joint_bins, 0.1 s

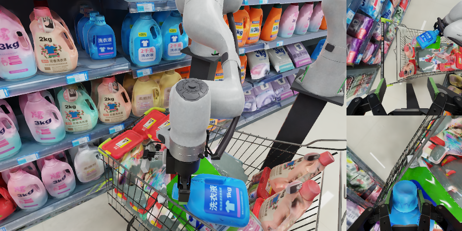R joints 19 80 9 -49 -7 131 84, 706 44 884, 2 7 -100, -85 -52 -6, 54. L joints 5 -62 7 -160 1 125 9, 349 342 1405, 48 0 -88, 2 -100 2, 88. Camera 1058 193 1454, -68 -40 -61, -56 83 8

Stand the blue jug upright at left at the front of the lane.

128 128 128 127 128 129 128 39 128 128 128 128 128 128 128 255
